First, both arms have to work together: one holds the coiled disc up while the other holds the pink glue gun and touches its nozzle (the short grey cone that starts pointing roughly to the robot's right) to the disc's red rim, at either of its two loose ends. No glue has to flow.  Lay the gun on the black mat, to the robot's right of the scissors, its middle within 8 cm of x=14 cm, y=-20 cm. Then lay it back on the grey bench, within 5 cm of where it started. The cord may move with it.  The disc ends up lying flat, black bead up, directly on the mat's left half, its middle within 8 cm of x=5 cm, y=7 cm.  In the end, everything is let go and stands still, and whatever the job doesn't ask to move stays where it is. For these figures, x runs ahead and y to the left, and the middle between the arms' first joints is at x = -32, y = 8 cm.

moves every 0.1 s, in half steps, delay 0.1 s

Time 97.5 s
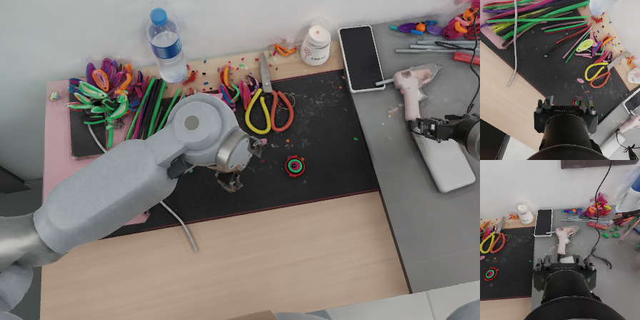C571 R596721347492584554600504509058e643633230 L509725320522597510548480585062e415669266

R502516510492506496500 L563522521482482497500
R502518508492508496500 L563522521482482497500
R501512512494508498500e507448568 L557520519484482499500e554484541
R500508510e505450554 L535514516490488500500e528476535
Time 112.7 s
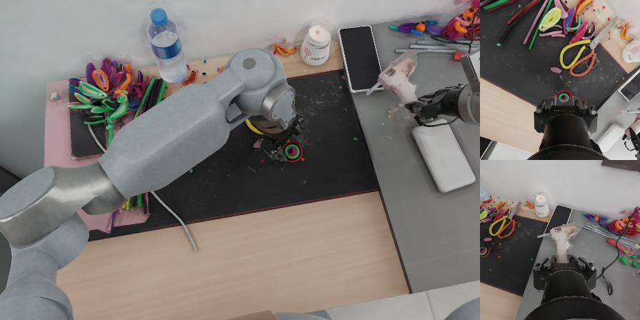C571 R588725356477588541588500548029e642600266 L528733332528596499569480569043e432663281

R492492494500472500490 L502482510512538499500
R492490496500470500490e489468522 L502482510512538499500
R494490498500470500490e487470523 L501484512512536499500
R496494496500470498490 L501484512512536497500
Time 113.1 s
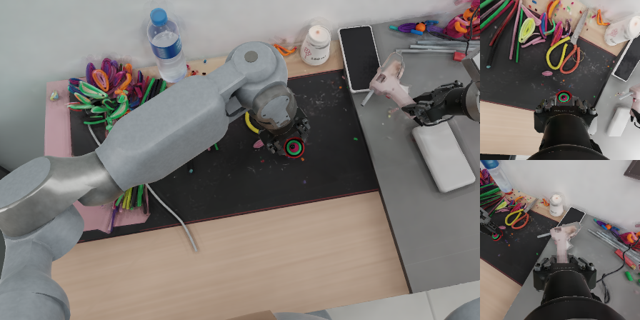C571 R586723354468588535575501566029e640597268 L529731333529596499585474546043e431659283

R494494496500472498490 L499484514514538497500
R492492496500470500490 L499486516514536499500
R492492496502470500490 L501486514514536499500
R494494496502472498490 L501486512514538499500
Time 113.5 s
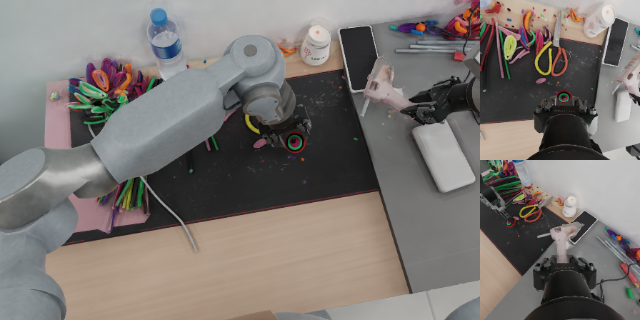C571 R584722353462588527559501581029e638592273 L530728336532595500593469519043e429655285

R490492494500470500490 L501484512514538497500e489458520
R490492496500470500490 L501484514516536497500e487454521
R494494498500470498490 L497486516516536499500
R492494494500470498490 L501488512516536499500
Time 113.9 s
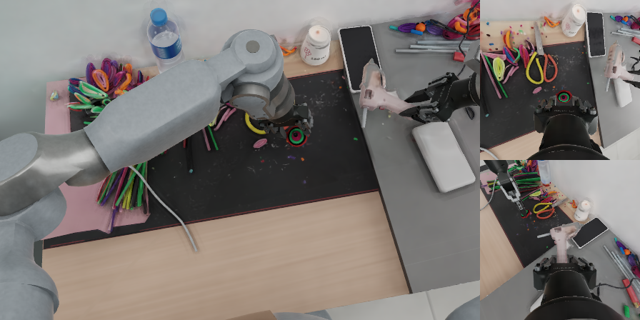C571 R581721351457588518540501592029e635590277 L530726338534594502594466490043e428644290

R490492496500470500490e489496520 L501486514516536499500
R490492496500470500490e489500520 L493486518518536501500e507320556
R490492498502470500490 L487488519518536503500
R488494495502470500490 L489492516518536503500
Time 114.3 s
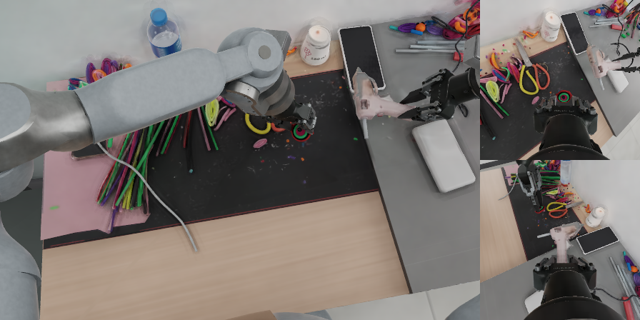C571 R579719349454588508518501598029e632589282 L532723340538593503586466463043e429623296

R488494493500470500490 L493490514516536501500
R490494494500470500490 L497488516518536499500
R490494496500470498490 L497488516518536499500
R490494494500470498490 L502488510518534499500
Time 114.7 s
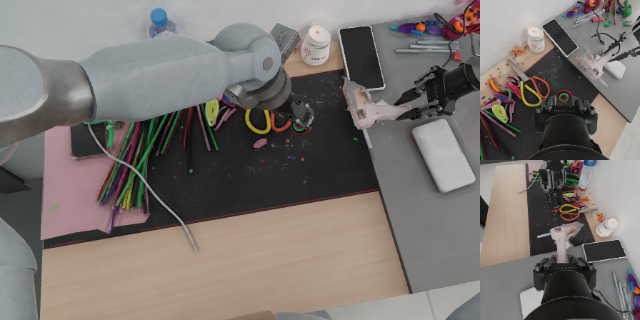C571 R577718347453588498496501600029e628587288 L531722342540592504572471437043e433608299

R486492493500470500490 L503486512518534499500
R488494493500470500490 L506486510518534497500e514466501
R488494493500470500490 L506486510518534497500e516464501
R488494493500470500490e485504519 L501486514520536499500
